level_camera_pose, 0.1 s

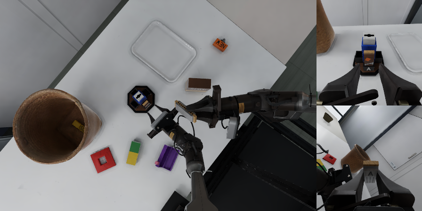R 100 617 25, -99 -1 -15, -9 -75 66, 26. L -20 830 40, -62 49 61, 71 2 71, 42. Camera 938, 0 100 7, 100 0 0
R525654256401499485491425566026 L495708260438549561571502571042

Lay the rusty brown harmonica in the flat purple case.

R525654256401499485491425566000 L495707260438549562571501570042
